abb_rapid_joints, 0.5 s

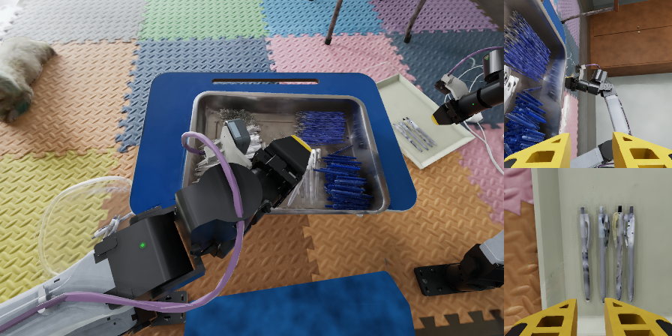R joints -13 115 100 -60 -10 -35, 440 -469 -97, 28 13 -95, 40 -92 0, 14. L joints -67 66 67 -12 -20 -88, 203 69 153, 68 -71 -17, 4 -19 98, 23. Camera 20 170 474, 45 -8 -89, -9 -99 5
T_ROB_R: MoveAbsJ [-12.9,115.4,100.3,-60.3,-10.5,-34.7], vmax, fine, tool0;
T_ROB_R: g_MoveTo 13.6;
T_ROB_L: MoveAbsJ [-66.6,66.4,67.4,-11.6,-19.9,-87.8], vmax, fine, tool0;
T_ROB_L: g_MoveTo 23.3;

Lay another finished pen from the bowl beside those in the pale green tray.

T_ROB_R: MoveAbsJ [-12.9,115.6,99.6,-60.1,-10.5,-34.7], vmax, fine, tool0;
T_ROB_L: g_MoveTo 23.1;
